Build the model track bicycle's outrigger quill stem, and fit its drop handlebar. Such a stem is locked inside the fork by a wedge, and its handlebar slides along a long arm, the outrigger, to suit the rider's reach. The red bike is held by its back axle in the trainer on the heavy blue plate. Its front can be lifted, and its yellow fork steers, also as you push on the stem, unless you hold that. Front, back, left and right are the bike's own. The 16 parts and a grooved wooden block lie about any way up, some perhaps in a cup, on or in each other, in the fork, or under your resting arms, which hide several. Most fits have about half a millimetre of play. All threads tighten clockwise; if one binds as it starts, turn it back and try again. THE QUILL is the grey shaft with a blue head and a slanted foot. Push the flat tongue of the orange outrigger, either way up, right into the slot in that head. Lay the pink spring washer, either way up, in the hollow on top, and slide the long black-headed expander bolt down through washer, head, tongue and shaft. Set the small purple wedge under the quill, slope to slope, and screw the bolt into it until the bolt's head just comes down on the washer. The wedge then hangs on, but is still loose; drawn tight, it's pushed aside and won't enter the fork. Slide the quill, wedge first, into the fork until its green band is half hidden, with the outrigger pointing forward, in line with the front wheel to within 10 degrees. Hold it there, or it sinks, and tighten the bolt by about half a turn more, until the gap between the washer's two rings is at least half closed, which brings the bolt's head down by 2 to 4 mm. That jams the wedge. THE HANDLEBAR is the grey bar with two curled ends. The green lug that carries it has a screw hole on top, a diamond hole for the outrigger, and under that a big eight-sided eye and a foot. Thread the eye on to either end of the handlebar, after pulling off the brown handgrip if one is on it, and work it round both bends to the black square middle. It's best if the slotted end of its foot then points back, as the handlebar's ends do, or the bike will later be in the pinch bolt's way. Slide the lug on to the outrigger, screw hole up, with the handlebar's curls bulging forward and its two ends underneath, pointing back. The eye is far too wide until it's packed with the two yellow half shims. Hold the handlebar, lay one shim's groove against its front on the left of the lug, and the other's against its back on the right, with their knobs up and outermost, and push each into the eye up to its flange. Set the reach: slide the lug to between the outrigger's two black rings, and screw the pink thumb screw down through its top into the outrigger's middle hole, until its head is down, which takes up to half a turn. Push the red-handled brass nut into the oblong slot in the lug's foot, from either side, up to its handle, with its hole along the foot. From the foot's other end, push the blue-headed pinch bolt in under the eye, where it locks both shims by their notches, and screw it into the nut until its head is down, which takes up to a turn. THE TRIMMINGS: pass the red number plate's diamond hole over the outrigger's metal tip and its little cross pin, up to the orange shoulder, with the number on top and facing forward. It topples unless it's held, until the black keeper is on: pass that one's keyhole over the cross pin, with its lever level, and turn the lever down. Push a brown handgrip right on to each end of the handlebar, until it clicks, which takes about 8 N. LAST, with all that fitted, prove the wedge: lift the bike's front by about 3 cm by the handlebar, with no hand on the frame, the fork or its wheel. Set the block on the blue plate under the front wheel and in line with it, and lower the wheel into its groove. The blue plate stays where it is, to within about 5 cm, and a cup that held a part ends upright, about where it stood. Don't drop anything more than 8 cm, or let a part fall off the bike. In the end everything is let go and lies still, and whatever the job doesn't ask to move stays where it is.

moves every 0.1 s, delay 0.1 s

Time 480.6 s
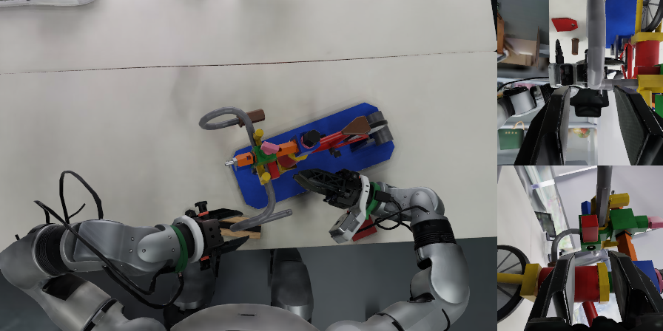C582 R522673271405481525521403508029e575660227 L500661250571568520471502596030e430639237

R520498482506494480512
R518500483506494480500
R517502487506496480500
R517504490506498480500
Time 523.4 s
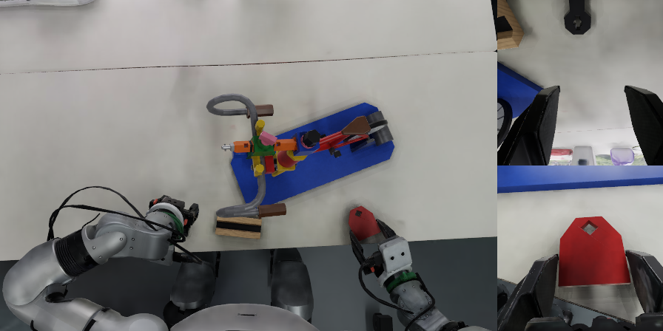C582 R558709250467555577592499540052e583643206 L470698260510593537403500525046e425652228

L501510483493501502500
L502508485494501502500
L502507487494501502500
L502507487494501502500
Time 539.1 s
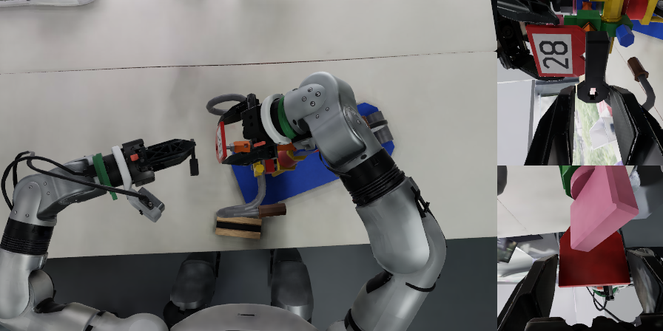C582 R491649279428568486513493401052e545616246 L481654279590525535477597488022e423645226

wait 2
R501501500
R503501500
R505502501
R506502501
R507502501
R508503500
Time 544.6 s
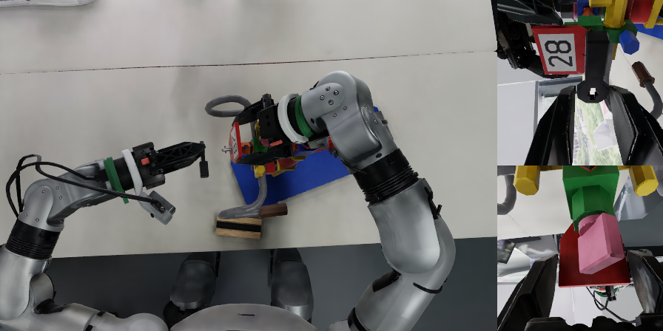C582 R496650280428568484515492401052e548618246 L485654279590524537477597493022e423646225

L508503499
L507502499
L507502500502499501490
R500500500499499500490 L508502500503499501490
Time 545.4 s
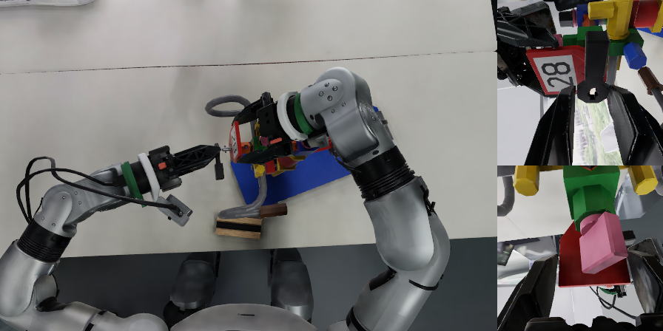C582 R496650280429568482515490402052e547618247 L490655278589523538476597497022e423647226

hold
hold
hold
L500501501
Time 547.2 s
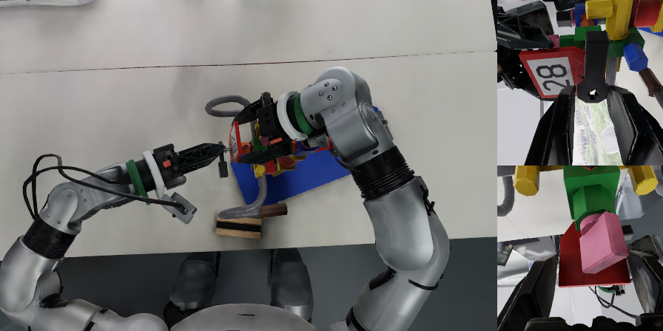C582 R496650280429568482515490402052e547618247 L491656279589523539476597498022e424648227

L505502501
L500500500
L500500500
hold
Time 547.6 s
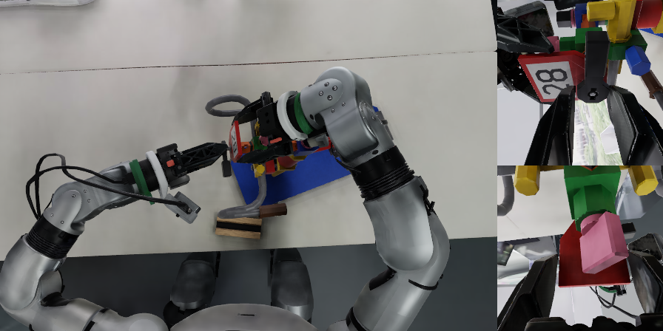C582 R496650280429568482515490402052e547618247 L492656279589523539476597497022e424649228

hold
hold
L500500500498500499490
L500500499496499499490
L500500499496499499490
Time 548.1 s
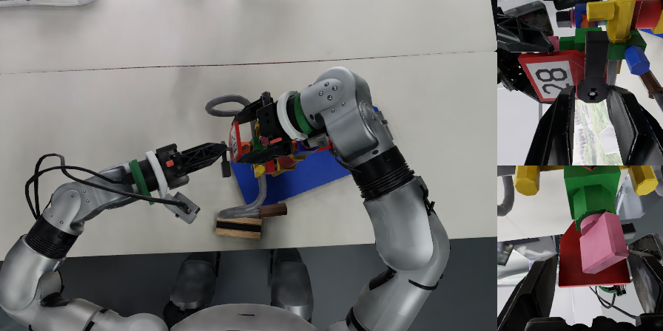C582 R496650280429568482515490402052e547618247 L492656279589524539476597496022e424648228

L500500500496499500490
L501500500
L502500500
L503500500501500500490
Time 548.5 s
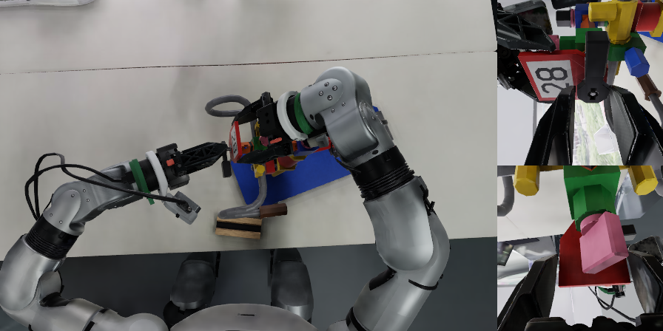C582 R496650280429568482515490402052e547618247 L493656279589525539476597492022e424648228

L503500500502500500490
L503500500503501500490
L503500500504501500490
hold
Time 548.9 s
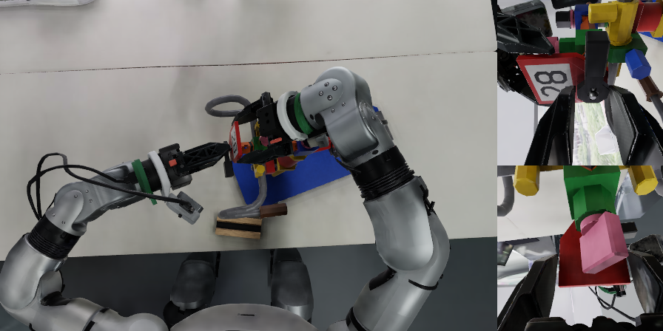C582 R496650280429568482516490402052e547618247 L493656279589525539476597493022e424649228

hold
L500500500500500500490
hold
hold
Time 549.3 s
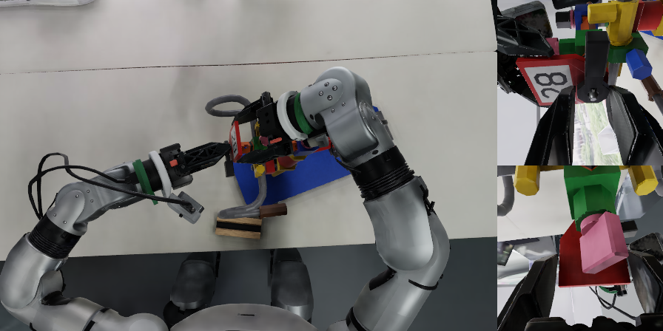C582 R496650280429568482515490402052e547618247 L494656279589524539476597495022e424649228

hold
R500500501 L500500499501500500490
R500500501499500500490 L500500498
L500500498502501500490
R500500502499500500490 L500500498503501501490
R500500502 L500500498
R500500502 L501501498
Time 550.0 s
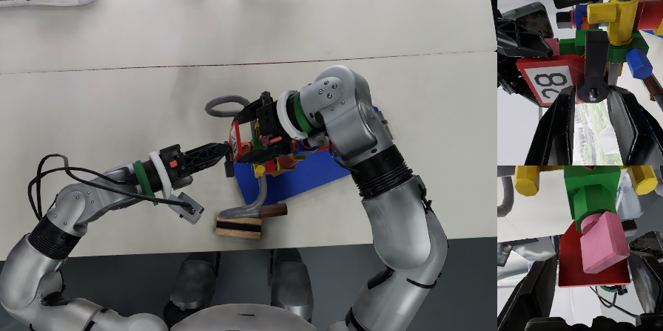C582 R496650280429568481516489402052e547619247 L494656279589523540476597497022e424649228

L501501499
L502501499
L503501499
L503501499
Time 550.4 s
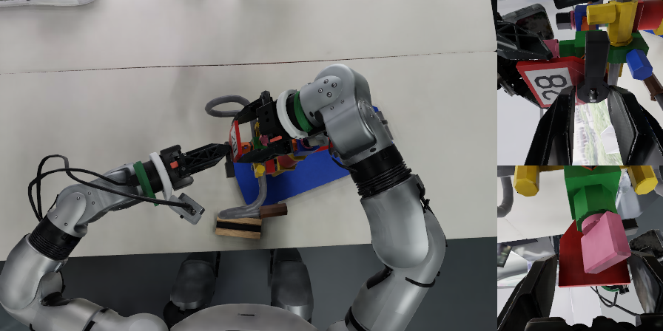C582 R496650280429568480516488402052e546619247 L494656279589523540476597497022e424649228

L503501499
L500500500500500500490
hold
L499500499
L500500499
R500499500 L499500499
R500499501 L498500499
R500498501 L498501498
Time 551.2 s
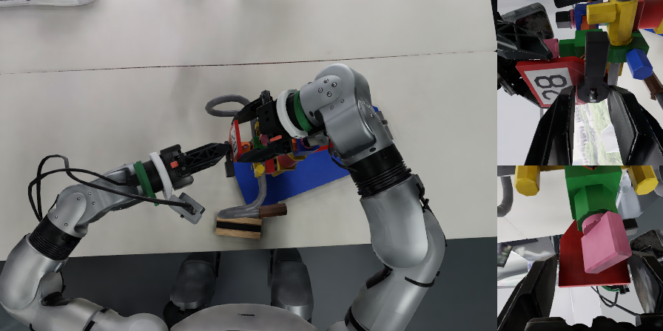C582 R496650280429568480516488402052e546619247 L494656279588523541476597497022e424649228

R501498502 L499501498
R501498501
R501498501 L501502498
L501502499
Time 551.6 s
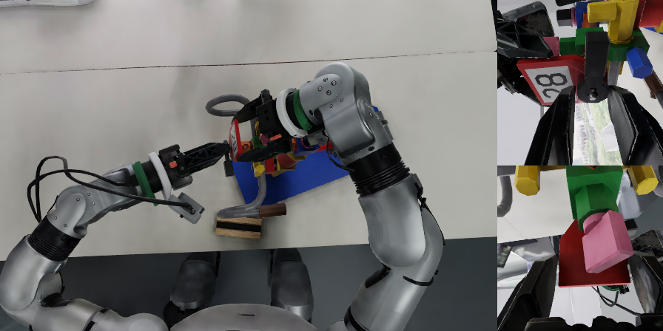C582 R496650280429568480516488402052e546619248 L493656279588522541477597497022e424649227

L501502499
L502502499
L502502499
L502502498
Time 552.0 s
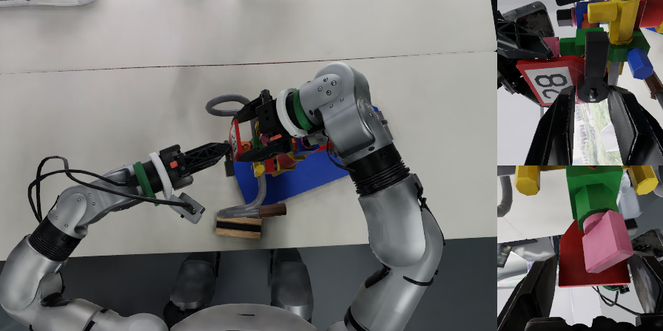C582 R496650280429568480516488402052e546619248 L494656279588522541477597497022e424649228

L502502498
L502502497
L502503497
L502503497
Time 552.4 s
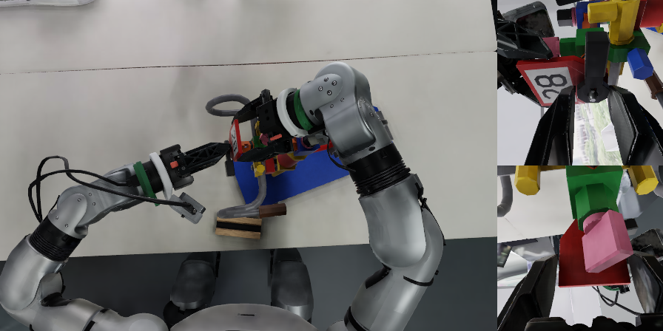C582 R496650280429568480516488402052e546619247 L494656279588522542477597497022e424649228

L501503498
L501503498
L501503499
R499501500 L500502499
R499501499 L500501499
R499501499 L500501499501501501490
R499501499 L500501499503502501490
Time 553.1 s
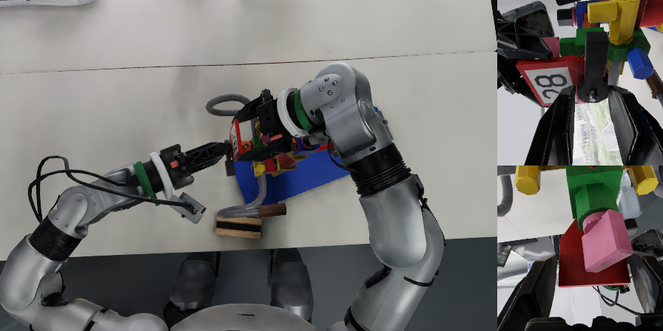C582 R496650281429568480516488402052e546619247 L494656280588522542477597498022e424649228

R499501499 L500501499506502501490
R499501498501500500490 L500501499508502502490
R499501498 L500501499509503502490
R499501498501500500490 L500501499511503502490
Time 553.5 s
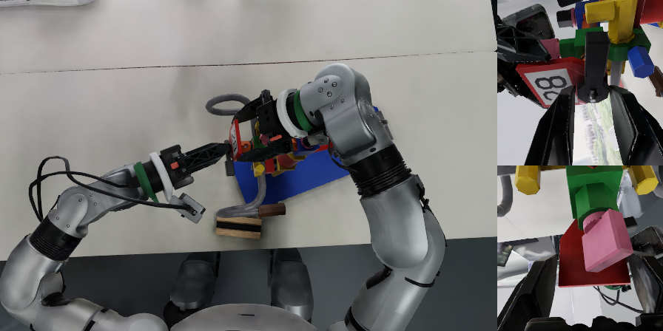C582 R496650280429568481516489402052e546619247 L494656279589520542475597505022e424650228

R499501499502500500490 L500501500512503502490
L500501500513503502490
L500500500515504502490
L499500499516505502490
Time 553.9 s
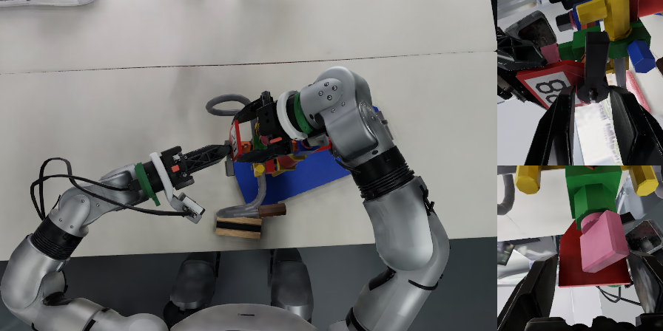C582 R496650280429568483515491402052e547618247 L494656280590516541474595519022e424651228

L499500499518505503490
L500500500500500500490
L500500500500500500490
hold
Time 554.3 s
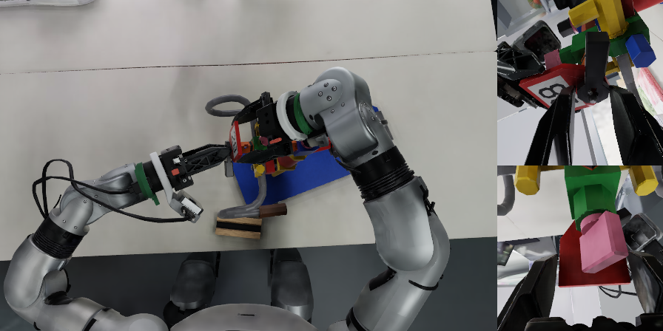C582 R496650280429568483515491402052e547618247 L494656279591513539474591531022e424652228

hold
hold
hold
hold
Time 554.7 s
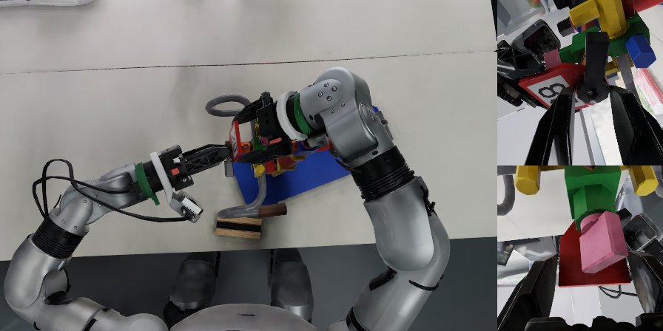C582 R496650280429568483515491402052e547618247 L494656279591513539474591532022e425652228

L500500500506502501490
L499500500513503502490
L499500500517504503490
L499500500518504503490
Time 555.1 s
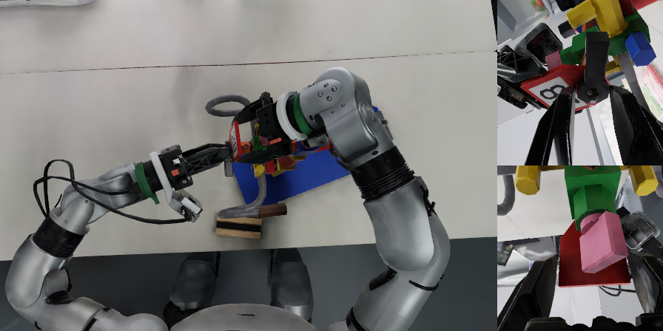C582 R496650280429568483516491402052e547618247 L494656279592510538474588540022e425653228

L499500500518504503490
L499501500519503503490
L499501500519503503490
L499501501519504503490
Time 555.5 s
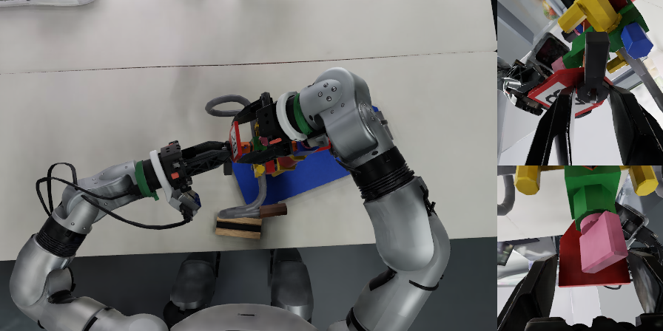C582 R496650280429568483516491402052e547618247 L494656279594504535474576559022e425655228

L499501501519504504490
L499501501518503504490
L499501501518503504490
L499501501518503503490
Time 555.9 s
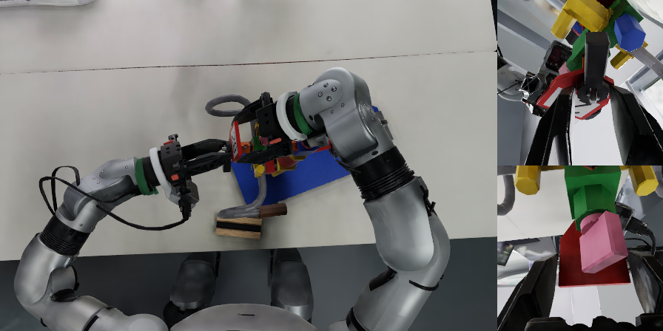C582 R496650280429568483516491402052e547618247 L494656279595500530476561576022e426656228

L499501501519504503490
L499501502519503503490
L499501502519503503490
L499501502519503503490
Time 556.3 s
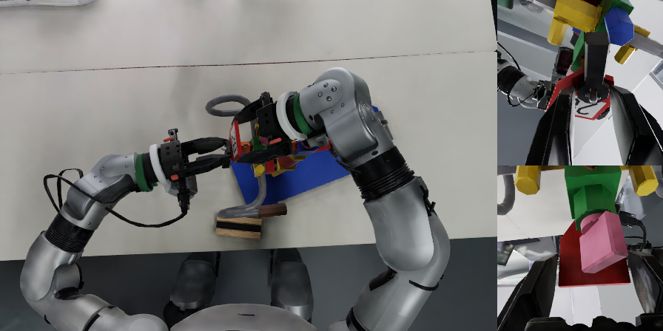C582 R496650280429568483515491402052e547618247 L494656279597496525479542588022e427658229

L499501502519503503490
L499501502519503504490
L499501502519503504490
L499501502520503504490
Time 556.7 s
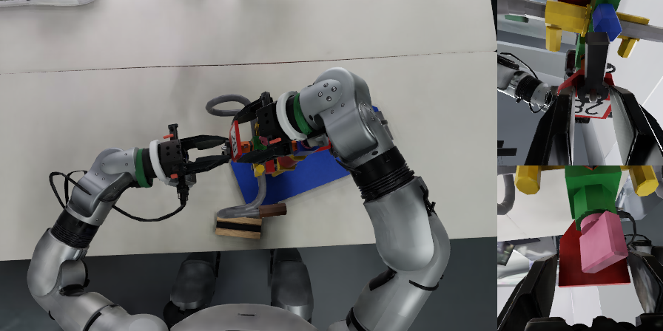C582 R496650280429569483515492402052e547618247 L494656279598493519483522596022e428660230

L499501501513502503490e500494504
L499501501507500502490e498492502
hold
hold
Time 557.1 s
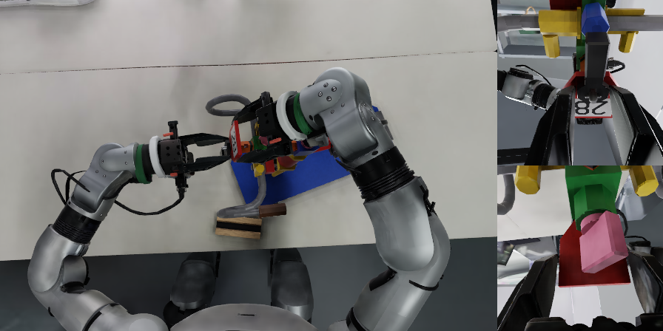C582 R496650280429568483515492402052e547618247 L494656279599494515486507599022e429659232

hold
hold
R500501500 L500500501
R500502499
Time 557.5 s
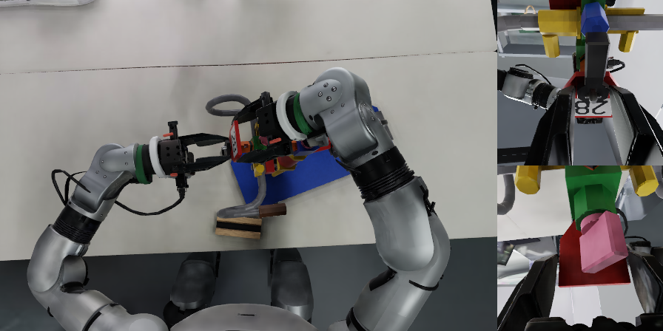C582 R496650280429568483515492402052e547618247 L494656279599493515485507599022e428659232

R500502499 L500499501
R500500500 L500500500
hold
hold
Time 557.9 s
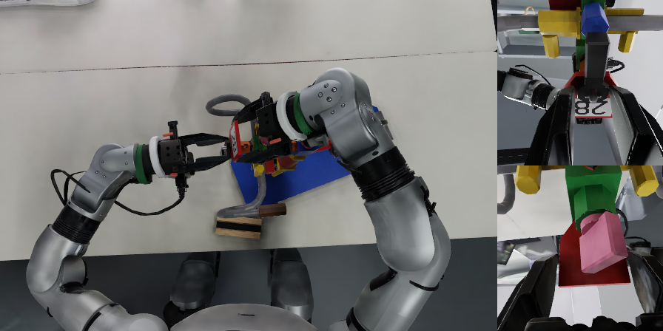C582 R496650280429568483515492402052e547618247 L494656279599494515485507599022e428659232

hold
R500501500500500500514 L500500500500500500514
R500500500501500500512 L500500500500500500512
R500501500500500500509 L500500499500501500509
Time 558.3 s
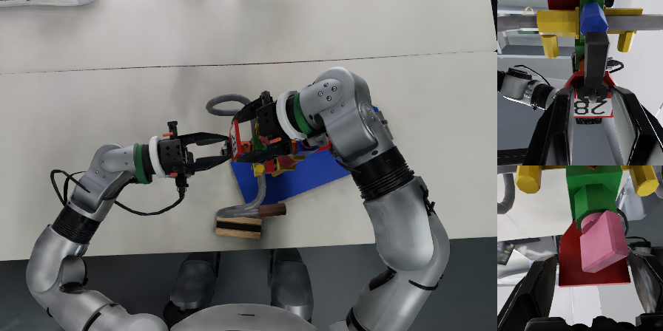C582 R496650280429568483515492402057e547618247 L494656280598494516484507598028e428659231

hold
R500502499
R500502499
hold
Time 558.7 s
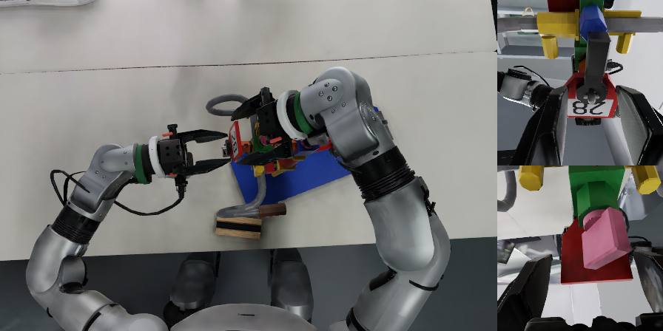C582 R496650281429568484515493401062e547618247 L494656279599494516485507599033e428659231

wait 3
R504497501
R508493502
R514487504
R518484505
R514487505
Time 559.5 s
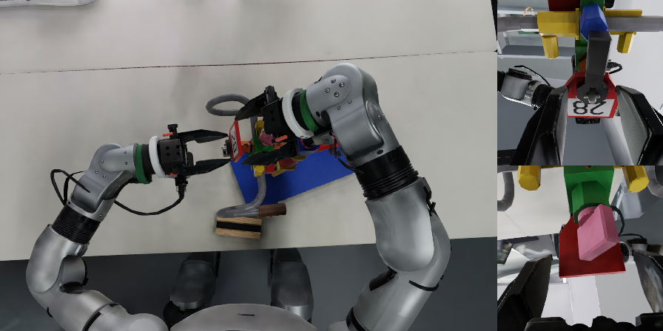C582 R499648280429568482516490402062e547618246 L494656279599494516485507599033e428659232

R509493504
R504497502
R503498502
R503499502
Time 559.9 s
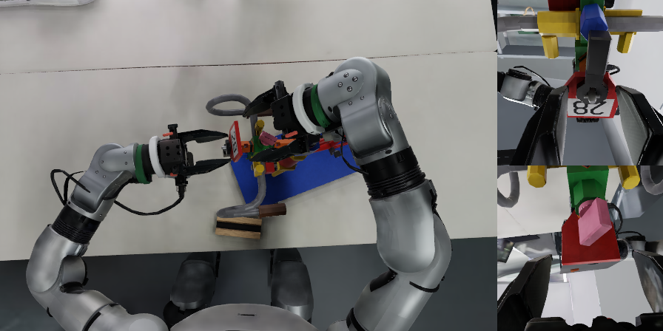C582 R501646281428567482516491402062e547618246 L494656279599494516485507599033e428659232

R503499502
R502499501
hold
hold
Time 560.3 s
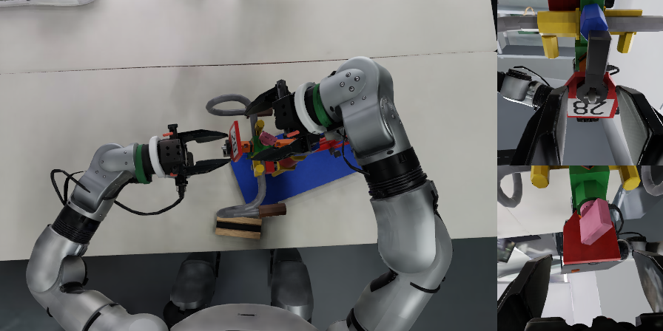C582 R501645281429568483515492402062e547617246 L494656279599494516485507599033e428659232

hold
hold
R496492504499505505466 L495501500500500500529
R492485509498510509466 L490501499500500500529
R490477511495514514480 L480501499499498499516
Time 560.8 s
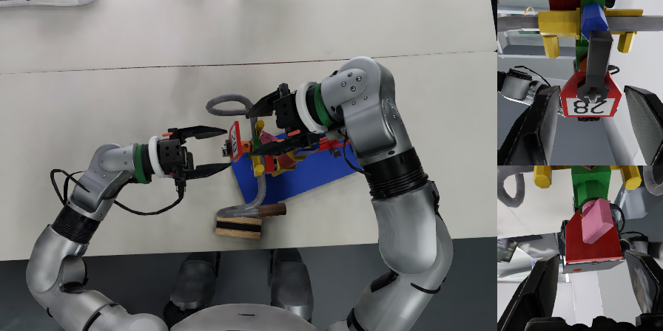C582 R501644282427567485512492401041e548617246 L493656279599494515486507599053e428658231

R490474511494515515500 L473500500498497498500
R492474510492514516500 L475498506493493495500e491488489
R494475509492514516500 L481496512488489493500e493488492
R497477508490513516500 L485500514484487491500
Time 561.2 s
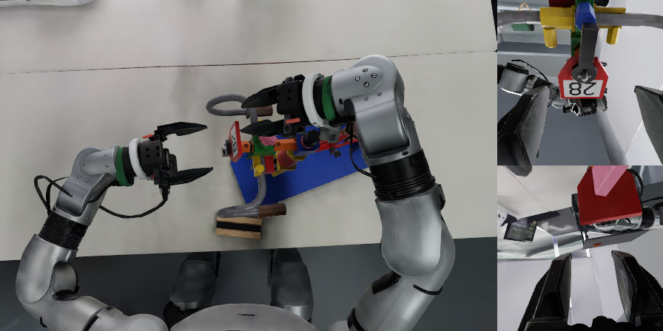C582 R499637287416554496496486401030e548617245 L485656280598493520481512597062e426657228

R499479507488512515500 L486502514482487490500
R500481505487511515500 L485505513481488492500
R503483505486511516500 L484505513481488492500
R504487503485509516500 L485506512482489492500
